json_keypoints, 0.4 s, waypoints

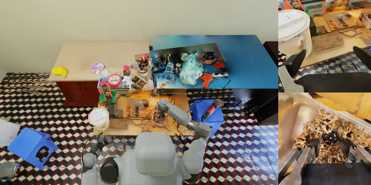R 522 -145 26, 4 2 -100, -98 -21 -4, 43. L 295 324 179, 77 -24 -58, -27 -96 4, 100. Camera -94 49 1421, 54 2 -84, 1 -100 -1
{"right": {"points": [517.7, -146.5, 145.9, 552.5, -138.0, 27.2, 491.2, -151.1, 24.8]}, "left": {"points": [202.4, 352.9, 248.7, 279.1, 265.9, 181.2, 311.6, 381.7, 176.2]}}

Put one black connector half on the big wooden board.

{"right": {"points": [515.4, -147.4, 139.0, 528.1, -143.8, 19.4, 508.5, -148.0, 18.8]}}
